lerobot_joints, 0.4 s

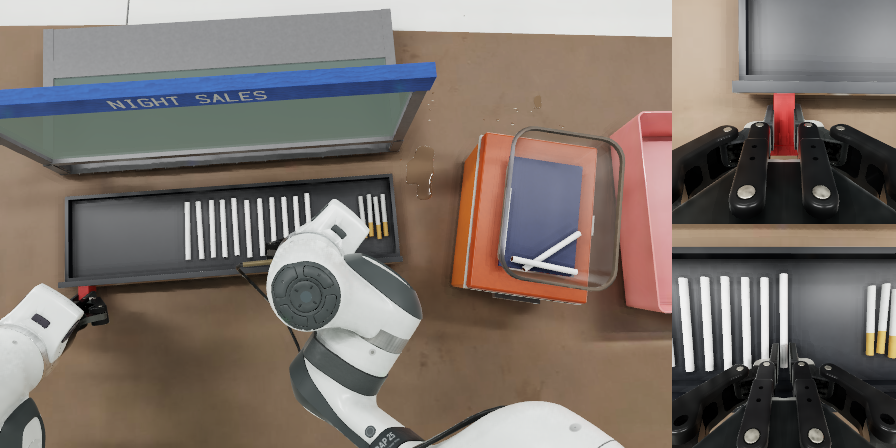R joints 30 28 12 -102 -25 141 55, 547 44 37, 28 2 -96, 8 -100 0, 14. L joints 0 -14 -6 -163 2 169 -10, 449 401 44, 34 3 -94, 9 -100 0, 18. Camera 446 18 877, 15 -2 -99, 0 -100 2
{"right_j1.pos": 29.8, "right_j2.pos": 28.3, "right_j3.pos": 11.9, "right_j4.pos": -102.3, "right_j5.pos": -24.9, "right_j6.pos": 141.0, "right_j7.pos": 55.5, "right_grip.pos": 15, "left_j1.pos": -0.1, "left_j2.pos": -14.3, "left_j3.pos": -5.9, "left_j4.pos": -162.5, "left_j5.pos": 2.1, "left_j6.pos": 168.8, "left_j7.pos": -10.3, "left_grip.pos": 20}

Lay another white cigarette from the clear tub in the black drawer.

{"right_j1.pos": 30.0, "right_j2.pos": 25.9, "right_j3.pos": 12.4, "right_j4.pos": -98.7, "right_j5.pos": -21.2, "right_j6.pos": 132.9, "right_j7.pos": 58.2, "right_grip.pos": 16, "left_j1.pos": -0.1, "left_j2.pos": -14.3, "left_j3.pos": -5.9, "left_j4.pos": -162.5, "left_j5.pos": 2.1, "left_j6.pos": 168.8, "left_j7.pos": -10.3, "left_grip.pos": 0}
